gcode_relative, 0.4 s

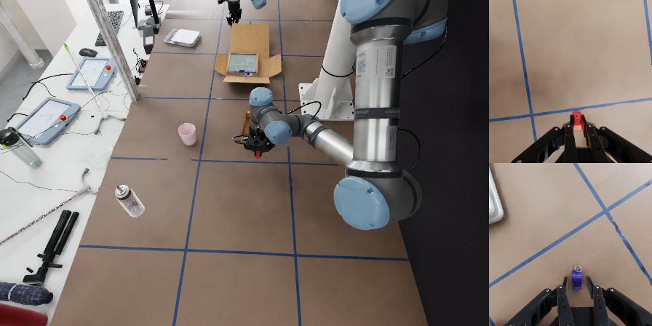R 499 -657 33, 0 0 -100, -52 -85 0, 44. L 342 403 79, 0 0 -100, 99 -15 0, 20. Camera 372 1111 1020, 2 -57 -82, -100 -3 -1

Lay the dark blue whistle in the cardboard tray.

T1 G91 G1 X0.0 Y0.5 Z-1.6 A0.0 B0.0 C0.0 S44.2
T2 G91 G1 X0.0 Y0.0 Z0.0 A0.0 B0.0 C0.0 S0.1
